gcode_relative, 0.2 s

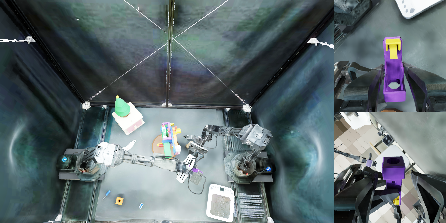R 3 -144 129, -79 48 -38, -1 -64 -77, 50. L -43 -159 141, 1 -63 -78, -80 46 -39, 27. Camera -217 19 1256, 44 -1 -90, 1 -100 2

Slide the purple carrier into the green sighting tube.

T1 G91 G1 X-4.6 Y2.3 Z-2.1 A0.0 B0.0 C0.0 S50.2
T2 G91 G1 X0.0 Y0.0 Z0.0 A0.0 B0.0 C0.0 S0.0
